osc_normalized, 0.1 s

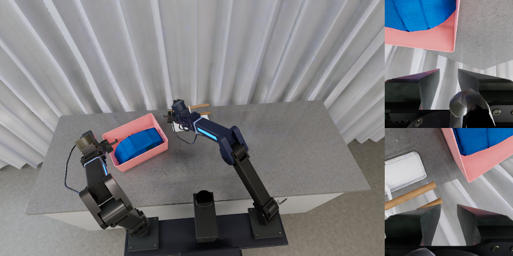R 537 117 188, 62 41 -67, -8 88 47, 25. L 350 443 245, 65 22 -73, -44 89 -13, 26. Camera -148 50 1085, 56 -4 -83, -9 -100 -2

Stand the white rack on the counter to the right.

[0.024, -0.057, 0.006, 0.072, 0.049, -0.078, 0.39, 0.000, 0.000, 0.000, 0.000, 0.000, 0.000, 0.39]
